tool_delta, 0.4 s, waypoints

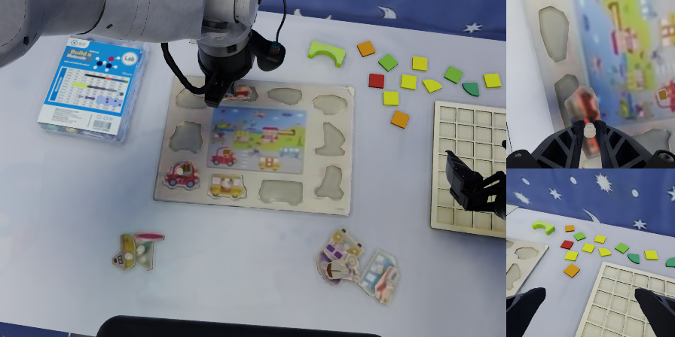R 311 662 250, -18 59 79, 98 3 20, 82. L -39 726 393, 2 100 0, -25 0 -97, 10. Camera 794, 0 94 33, 100 0 0

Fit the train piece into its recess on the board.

L504482515500499513490
